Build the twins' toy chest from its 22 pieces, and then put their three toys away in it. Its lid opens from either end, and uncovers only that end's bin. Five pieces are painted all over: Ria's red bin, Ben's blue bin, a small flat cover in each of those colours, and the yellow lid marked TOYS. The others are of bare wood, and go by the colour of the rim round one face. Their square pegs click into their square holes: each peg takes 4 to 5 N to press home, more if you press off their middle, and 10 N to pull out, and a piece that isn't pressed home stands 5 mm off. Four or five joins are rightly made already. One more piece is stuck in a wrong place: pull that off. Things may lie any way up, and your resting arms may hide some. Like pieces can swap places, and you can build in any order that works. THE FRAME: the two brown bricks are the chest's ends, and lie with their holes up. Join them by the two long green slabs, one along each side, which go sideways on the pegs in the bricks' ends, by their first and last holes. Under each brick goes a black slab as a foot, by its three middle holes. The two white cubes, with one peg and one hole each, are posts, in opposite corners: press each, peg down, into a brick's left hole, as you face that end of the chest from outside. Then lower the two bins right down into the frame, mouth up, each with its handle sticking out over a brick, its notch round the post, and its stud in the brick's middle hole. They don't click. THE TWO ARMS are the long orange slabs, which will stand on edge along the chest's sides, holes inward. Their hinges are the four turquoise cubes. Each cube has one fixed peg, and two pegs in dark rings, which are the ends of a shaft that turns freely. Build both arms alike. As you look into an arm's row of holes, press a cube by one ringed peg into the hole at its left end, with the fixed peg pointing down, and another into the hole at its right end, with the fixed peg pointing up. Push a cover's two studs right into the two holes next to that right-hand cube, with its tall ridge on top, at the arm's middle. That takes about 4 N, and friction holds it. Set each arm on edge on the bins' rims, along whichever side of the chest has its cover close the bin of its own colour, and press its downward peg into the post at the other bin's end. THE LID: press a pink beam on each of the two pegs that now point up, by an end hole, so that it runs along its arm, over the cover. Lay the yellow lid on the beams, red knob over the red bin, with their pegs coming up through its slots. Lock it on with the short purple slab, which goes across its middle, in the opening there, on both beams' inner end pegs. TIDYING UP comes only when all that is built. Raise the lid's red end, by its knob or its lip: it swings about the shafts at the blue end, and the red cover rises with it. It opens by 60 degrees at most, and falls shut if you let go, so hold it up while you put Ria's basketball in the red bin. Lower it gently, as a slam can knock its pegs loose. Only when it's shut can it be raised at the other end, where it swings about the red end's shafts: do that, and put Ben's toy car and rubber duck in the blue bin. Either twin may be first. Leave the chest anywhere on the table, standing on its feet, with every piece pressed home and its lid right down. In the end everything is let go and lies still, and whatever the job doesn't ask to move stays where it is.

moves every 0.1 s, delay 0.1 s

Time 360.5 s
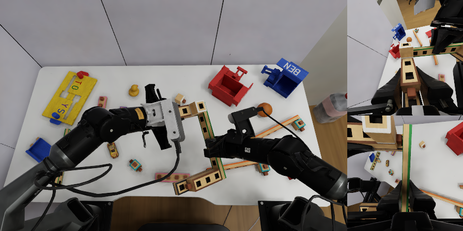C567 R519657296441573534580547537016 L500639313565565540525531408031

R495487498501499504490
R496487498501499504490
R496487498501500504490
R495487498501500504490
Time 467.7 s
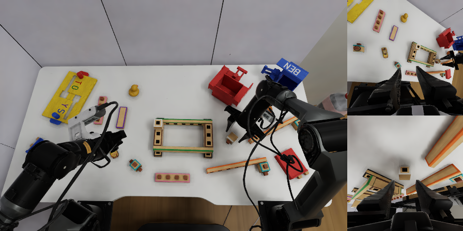C567 R547701314467590470568500427055 L449656298522589539588465532038

R496497500498499505500
R497495501499499503500
R497494501
R497495501
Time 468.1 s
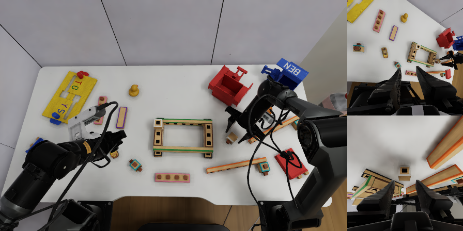C567 R547702313464587467568501427055 L449656298522589539588465532038

R497495501
R497495501
R497495501
R497495500
R498496500
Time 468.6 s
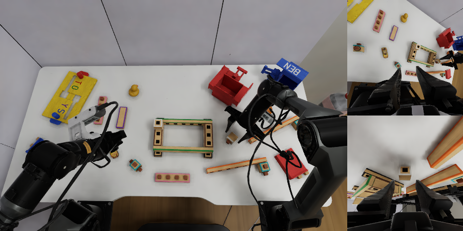C567 R546701313463587467569501427055 L449656298522589539588465532038

R499498500
R499498500
R500498501
R500498501
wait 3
R499505500
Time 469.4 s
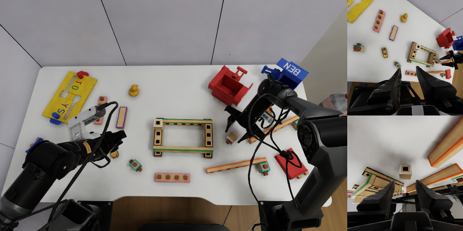C567 R546701313463587467569501427055 L449656298522589539588465532038

R499513499
R500519499
R500524500
R501522500
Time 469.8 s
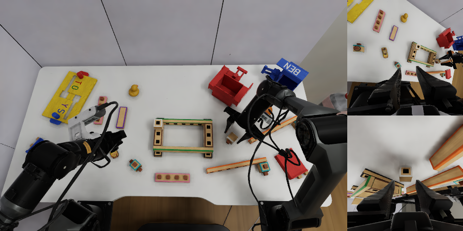C567 R546704313462586466569502428055 L449656298522589539588465532038

R501519500
R501513500
R501510499
R501507499
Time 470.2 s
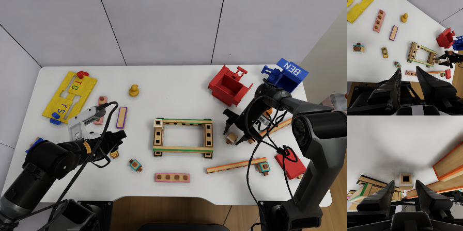C567 R546708313462586466569502428055 L449656298522589539588465532038

R501505499
R501504499501501499460
R501504499501501499460
R501504499501501499460
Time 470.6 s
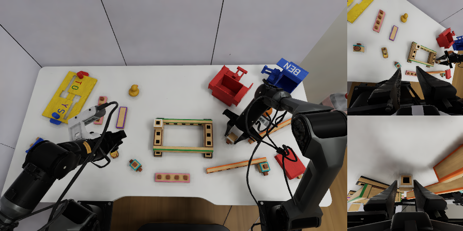C567 R546709313462586466569502428036 L449656298522589539588465532038

R501503499501501500471
R501503499500501500471
R501503499500501499471
R499488501502500499490
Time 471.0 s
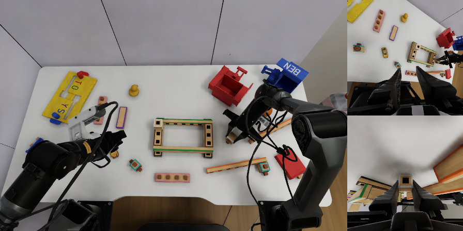C567 R546709313462586466569502428031 L449656298522589539588465532038

R498473503504499500490
R492467510511496501490
R487467517517493502490
R482471521521491503490
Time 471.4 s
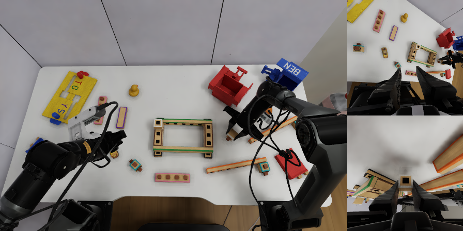C567 R545702315461587471570508429031 L449656298522589539588465532038

R480473524523490503490
R478473526525491504490
R477471526526491504490
R476470525526491505490
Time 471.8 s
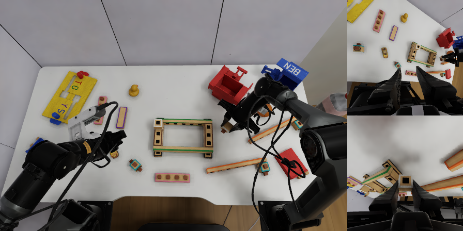C567 R539695321459590486576525441031 L449656298522589539588465532038

R476469523525491504490
R475468521525491504490
R474467520526491504490
R473465519526491505490
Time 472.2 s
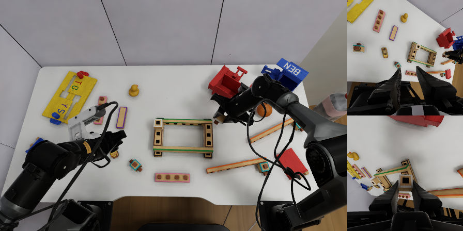C567 R531686326455589503580542458031 L449656298522589539588465532038

R473465516526491505490
R473465513525492505490
R472464511525492505490
R472463510525493505490
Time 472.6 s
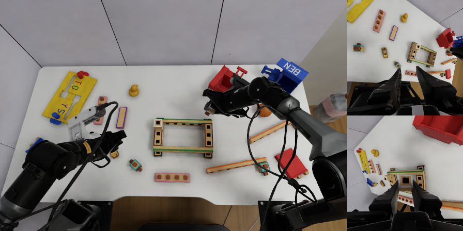C567 R522676331448583520580556479031 L449656298522589539588465532038

R471463508526493505490
R471463506526494505490
R470463504526495505490
R469464502527496505490
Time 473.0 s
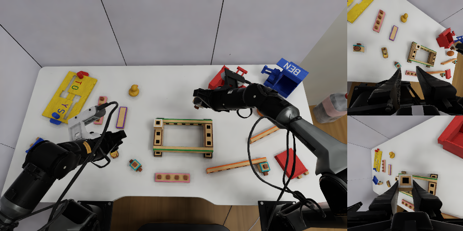C567 R512666332440572534577563502031 L449656298522589539588465532038

R469466500527497505490
R469473497527500504490
R470480494526503503490
R478497490523507499490
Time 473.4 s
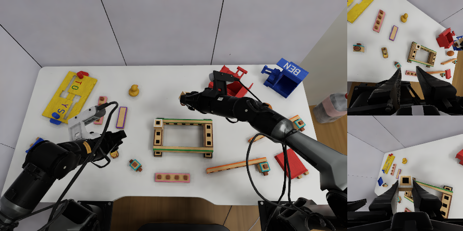C567 R501658331434558548573564523031 L449656298522589539588465532038

R486511489520511496490
R499523488515513492490
R507530489511514489490
R512532490507513489490
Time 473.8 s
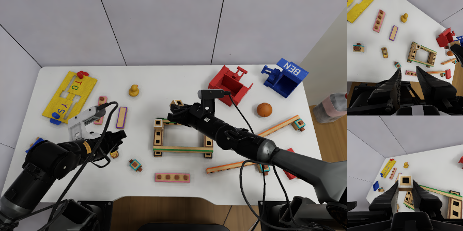C567 R495663326441550563578556529031 L449656298522589539588465532038

R518534490505513487490
R522533489505513486490
R523531489505512486490
R528530488505512485490
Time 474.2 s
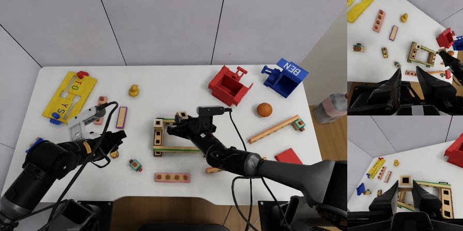C567 R499675322456554571587545520031 L449656298522589539588465532038

R531529487506511484490
R530524489506510485490
R533521488507510484490
R534518488507510484490
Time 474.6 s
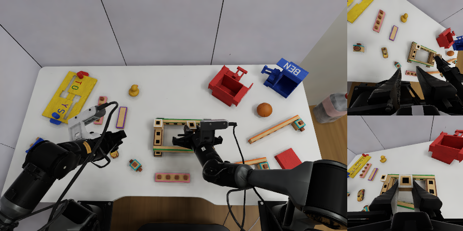C567 R508685317473557577595530511031 L449656298522589539588465532038

R532515490507509485490
R530510492507508487490
R527506493507506488490
R524503494507505490490
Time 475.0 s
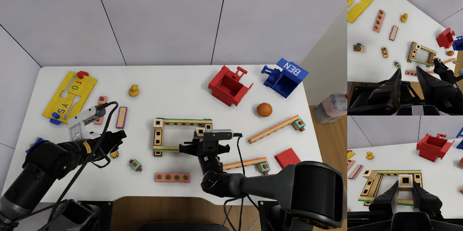C567 R517691314487557581599516504031 L449656298522589539588465532038

R521502495506505491490
R517500497505504493490
R515500498505503494490
R514500499505503495490
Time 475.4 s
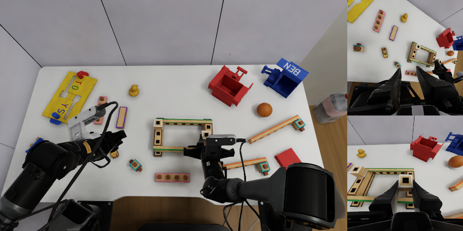C567 R522693312495555584600508501031 L449656298522589539588465532038

R513501499505503495490
R513501498505503495490
R513501498505502495490
R511499499505502496490
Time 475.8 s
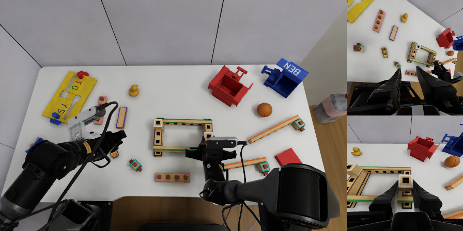C567 R524695311499553585600504499031 L449656298522589539588465532038

R508497501504501497490
R506496501504501498490
R506495501504501498490
R506495501504501498490
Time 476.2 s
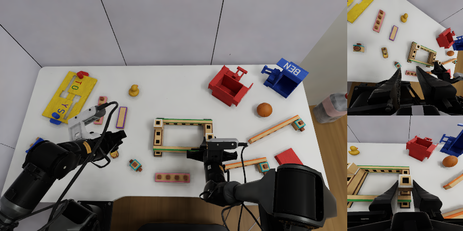C567 R525695311500553585600502498031 L449656298522589539588465532038

R506495501504501498490
R506495502504501498490
R506495502504500498490
R505495502504500498490
R505495501504500498490
R505495502504500498490
R505495502504500498490
R505495502504500498490
R505495502504500498490
R505495502504500498490
R504495501503500499490
R501497501
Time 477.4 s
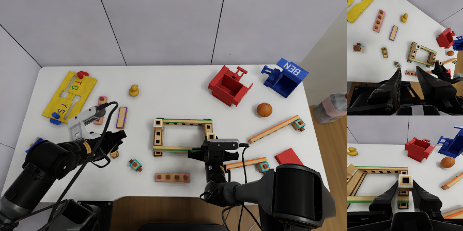C567 R527695311501551586600501498031 L449656298522589539588465532038

hold
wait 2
R497500497
R496501495499499501490
R494502493
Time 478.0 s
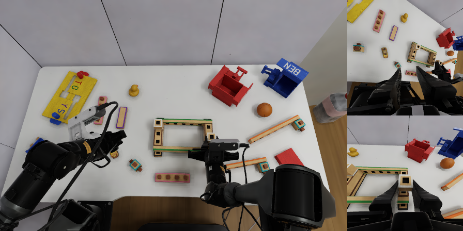C567 R526694311501550587600501498031 L449656298522589539588465532038

R497502495
R498502497
R500502499
R500504499
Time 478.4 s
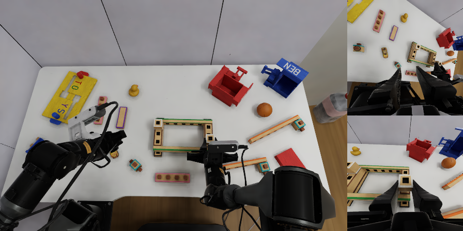C567 R525695310500550587600501500031 L449656298522589539588465532038

R500506499
R500507499
R500507500
R500505500
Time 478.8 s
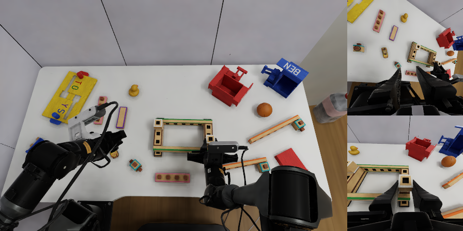C567 R526696310500550586600502499031 L449656298522589539588465532038

R499503500
hold
hold
hold
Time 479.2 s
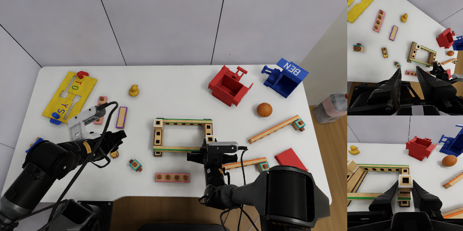C567 R525697310500550586600502499031 L449656298522589539588465532038

hold
R500501499
R500502499
R500503499
R500503499
R500503499
R500503499
R499503499
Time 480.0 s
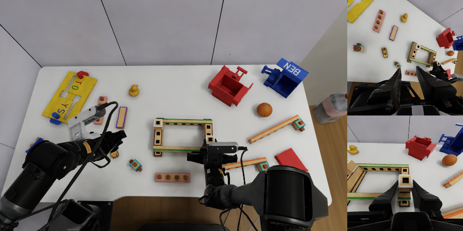C567 R526697310501550586600502498031 L449656298522589539588465532038

R500503499
R500503499
R500503499
R500504499
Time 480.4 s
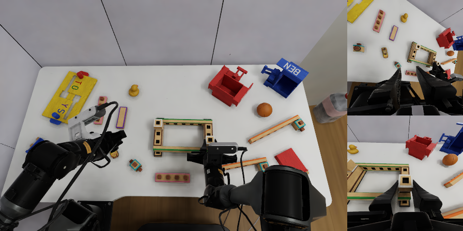C567 R526698310500550586600502498031 L449656298522589539588465532038

R500503499
R500502499
hold
hold
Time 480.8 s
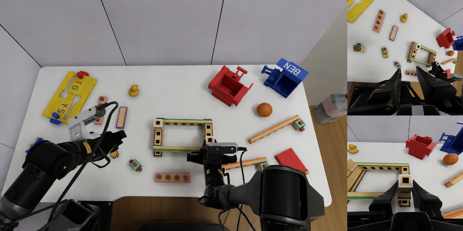C567 R525699310500550586600502498031 L449656298522589539588465532038

R500510497496500500490
R501518494493499499490
R501525491491499499490
R501530488488499499490
R500534486486498499490
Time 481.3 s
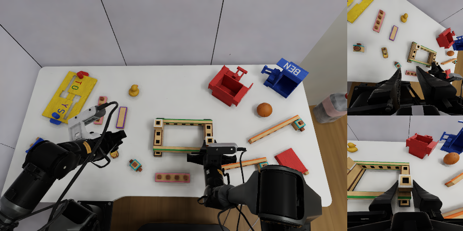C567 R525700309500551586600502499031 L449656298522589539588465532038

R500537484484498499490
R500539482483498499490
R499540482482498499490
R499540482482498499490
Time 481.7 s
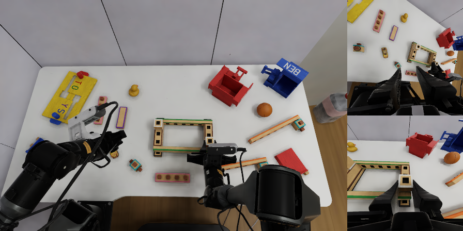C567 R526701309500551586600502499031 L449656298522589539588465532038

R499539482483498499490
R499533485485498499490
R499527487488499499490
R499522490490499499490
R499517492492499500490
R500512495495500500490
R500506497497500500490
R499501500499500500490
R500496502501501500490
R500498501
hold
hold
R500498501
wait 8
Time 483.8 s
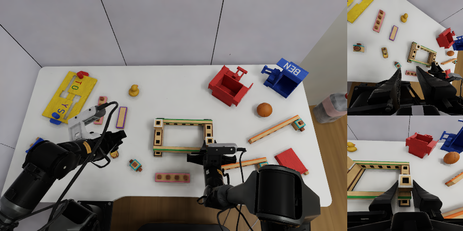C567 R526701309501551586600502498031 L449656298522589539588465532038

hold
R500499500501500501526
R499499500501500501526
R500499500501500501521
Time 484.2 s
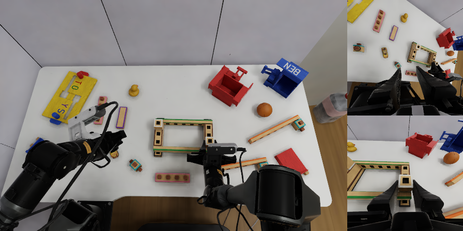C567 R526701309501551586600501498043 L449656298522589539588465532038

R500499501
hold
hold
hold
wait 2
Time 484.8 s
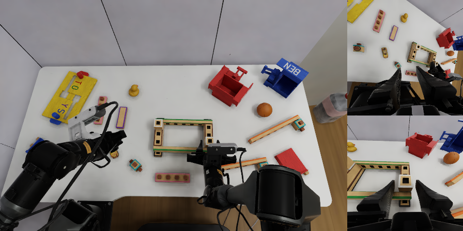C567 R526700309501551586600502498055 L449656298522589539588465532038

hold
hold
hold
hold
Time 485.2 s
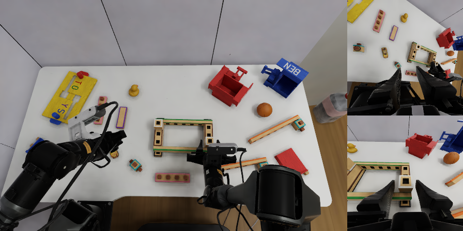C567 R525700310501550586600502498055 L449656298522589539588465532038

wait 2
R500487492
R500473485
R493462495500500508473
R490459509499501515473
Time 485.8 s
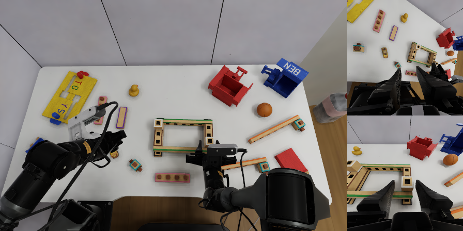C567 R524695308499550587600505499049 L449656298522589539588465532038

R482458524500498520485
R475459531501496522500
R471456536502492521500
R470453538503489521500
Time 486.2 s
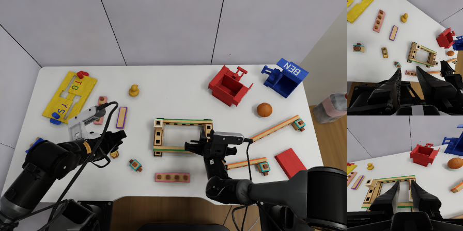C567 R520681315490547587597525498029 L449656298522589539588465532038

R471450539504486517500
R471448539505484513500
R472449539506481507500
R474450539507478502500
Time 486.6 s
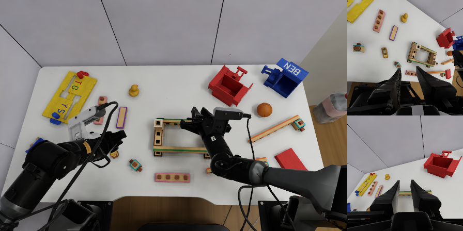C567 R512665329471540587590543510029 L449656298522589539588465532038

R478459535506476495500
R481467531506476489500
R486481526504477485500
R490491523502479483500
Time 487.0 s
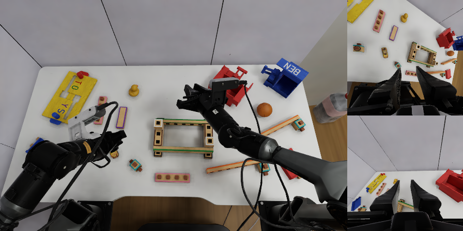C567 R506653342453535581586539533029 L449656298522589539588465532038

R495505520499480481500
R499513518497481479500
R504520516496482479500
R508523514495483479500
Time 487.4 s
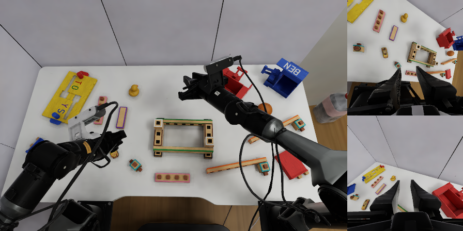C567 R506653350446544571584522550029 L449656298522589539588465532038

R513527512493484480500
R517530511492485480500
R521533509490486480500
R524534507489487480500
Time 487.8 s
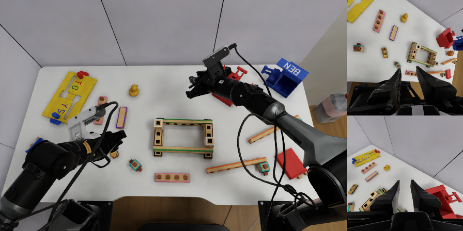C567 R512662355447560560579508561029 L449656298522589539588465532038

R517524503492490486500
R520524502491491487500
R523525502490492487500
R520522501491493489500
